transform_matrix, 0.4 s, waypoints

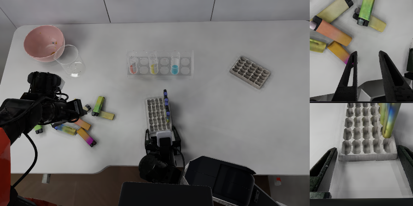R 277 10 14, 92 14 -36, 14 -99 -1, 77. L 296 253 102, 30 -32 -90, 20 -90 39, 25. Camera 8 -15 868, 40 5 -92, 3 -100 -4
right matrix: 0.358 0.143 0.923 0.277 0.039 -0.990 0.139 0.010 0.933 -0.014 -0.360 0.014; gripper: 0.077
left matrix: 0.930 0.204 0.305 0.296 0.302 -0.899 -0.318 0.253 0.209 0.388 -0.898 0.102; gripper: 0.025

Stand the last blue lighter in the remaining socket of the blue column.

right matrix: 0.356 0.142 0.923 0.277 0.043 -0.990 0.135 0.010 0.933 -0.009 -0.359 0.014; gripper: 0.066
left matrix: 0.861 0.467 0.201 0.297 0.502 -0.844 -0.189 0.298 0.081 0.263 -0.961 0.088
